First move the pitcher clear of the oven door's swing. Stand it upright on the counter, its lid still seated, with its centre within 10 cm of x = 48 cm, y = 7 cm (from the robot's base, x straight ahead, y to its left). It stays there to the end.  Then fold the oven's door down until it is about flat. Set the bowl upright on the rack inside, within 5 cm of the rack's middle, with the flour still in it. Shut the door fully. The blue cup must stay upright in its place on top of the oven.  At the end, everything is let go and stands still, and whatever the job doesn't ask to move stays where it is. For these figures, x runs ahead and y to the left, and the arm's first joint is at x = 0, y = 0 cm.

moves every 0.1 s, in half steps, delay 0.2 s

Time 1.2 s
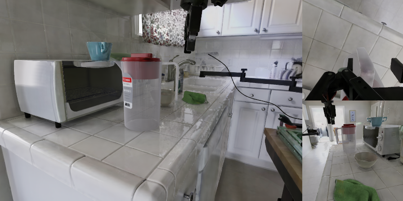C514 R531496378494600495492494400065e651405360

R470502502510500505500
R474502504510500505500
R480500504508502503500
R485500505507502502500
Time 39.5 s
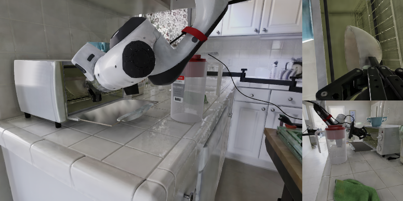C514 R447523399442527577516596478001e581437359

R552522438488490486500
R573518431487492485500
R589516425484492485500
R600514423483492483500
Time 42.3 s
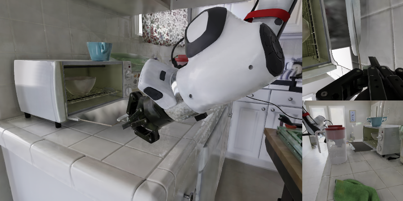C514 R488543355439554557541584464001e599420352

R502522496
R502518496
R503516497
R503514497
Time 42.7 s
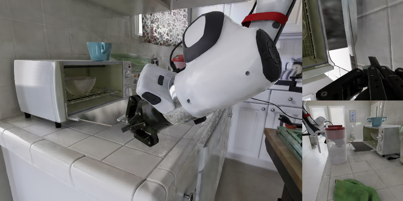C514 R487545355439555557541584464001e597421351

R503514497
R503514497
R503512497
R502508499
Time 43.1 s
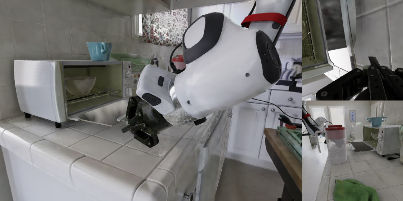C514 R488546355439555557541584464001e597421351

hold
hold
hold
hold
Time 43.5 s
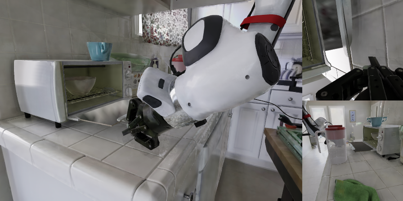C514 R488547354439556556542583463001e597422352

hold
hold
hold
hold
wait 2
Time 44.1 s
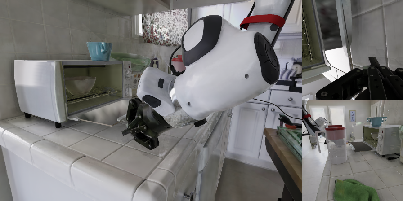C514 R488547354439556556542583462001e596422352

hold
R482498510
R465500517
R451498526
R443500529
R456484522
R471466512
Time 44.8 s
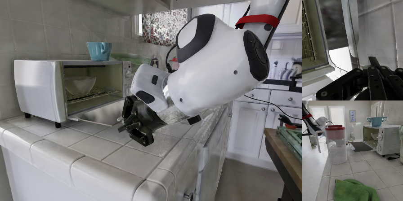C514 R484546357439556556540583461001e596422353

R471426515
R466392519
R451360526
R444344533
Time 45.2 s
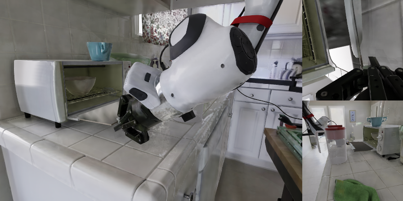C514 R481545357439557555542582461000e595422354

R438350541
R436366545
R429390549
R421410550
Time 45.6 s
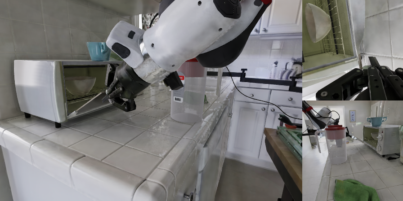C514 R473525361438555556540583462001e601418356

R419434547
R416452544
R419476538
R423492533
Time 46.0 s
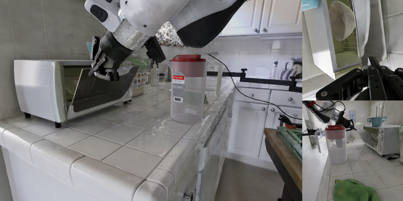C514 R462510369438554556540584463001e601418359

R433502527
R439506521
R452510515
R463512509
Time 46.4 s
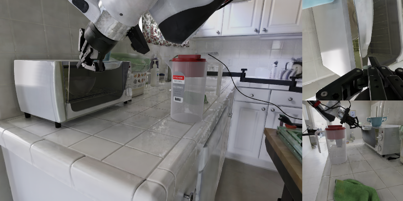C514 R452506374438554557540584463001e596421360

R471514504
R477514501
R480512501
R481512503
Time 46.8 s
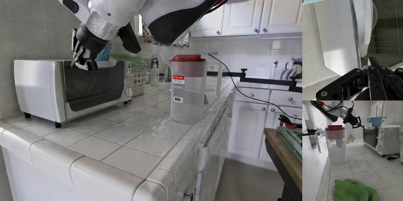C514 R448505377438554557540584463001e593424361

R483512502
R484512500
R483512502
R483512502
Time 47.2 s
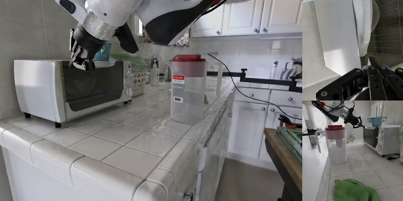C514 R446506377438554557540584463001e592425361

R495490491
R507468481
R527432464
R546400449
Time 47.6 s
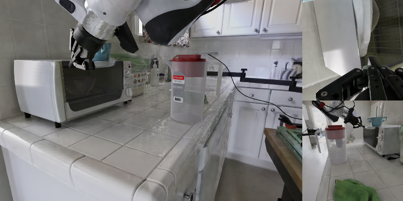C514 R446505377438555557540584463001e592424361

R567382439499498496540
R585382439500502494540
R581424459501504492540
R568466478502504490540
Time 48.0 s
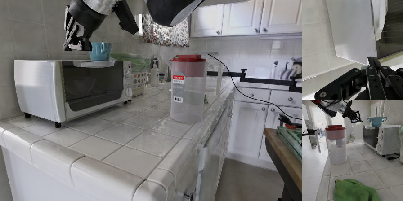C514 R446493372436554554539584462004e596421360

R553502494502504487540
R541520501502504487540
R534522502501504489540
R530518501499504490535
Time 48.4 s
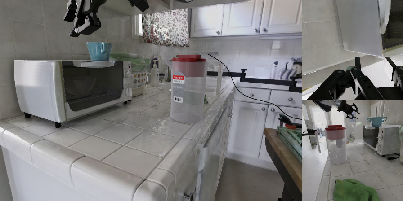C514 R452481366435553554538585463048e605416359

R526508499501504492525
R518500500502502496515
R511496498502500499505
R506496500
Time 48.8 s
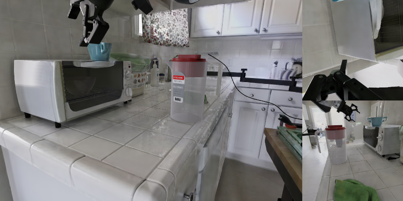C514 R455484367438556555541583462085e605415359

hold
R497502503
R494502500
R493502498
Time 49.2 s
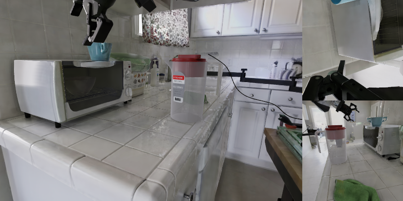C514 R457484367439556556542583463088e607415358

R495502497
R495502497
R495502497
R493502498
R493502498
R494502500
R494502500
R494502500
R493502498
R493502498
R494500500
R494498500
R494498500
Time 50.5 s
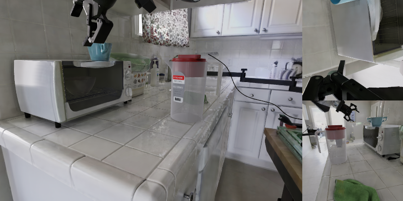C514 R457484366439556556542583463088e607415358

R494496500
R497498500
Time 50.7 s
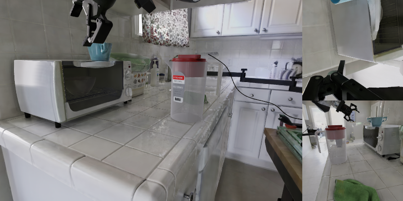C514 R457484366438556555542583463088e606415358

done
